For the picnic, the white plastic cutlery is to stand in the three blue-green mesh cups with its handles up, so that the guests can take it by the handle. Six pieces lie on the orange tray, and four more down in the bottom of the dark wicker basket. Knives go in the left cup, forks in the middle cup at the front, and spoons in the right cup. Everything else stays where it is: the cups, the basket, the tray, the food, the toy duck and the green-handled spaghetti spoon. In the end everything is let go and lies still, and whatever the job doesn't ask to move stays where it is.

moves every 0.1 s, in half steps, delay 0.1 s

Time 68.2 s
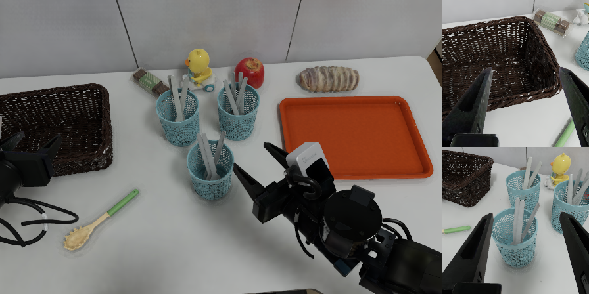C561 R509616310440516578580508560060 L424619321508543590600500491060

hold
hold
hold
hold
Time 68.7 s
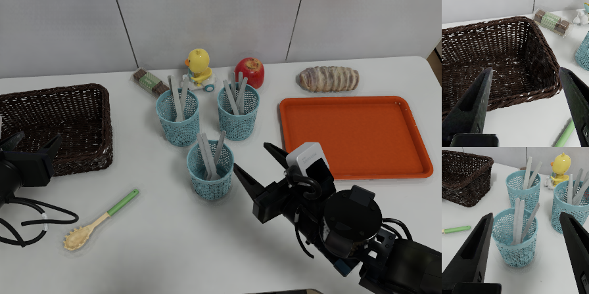C561 R509616309440516578580508560060 L424619321508543590600500491060

done
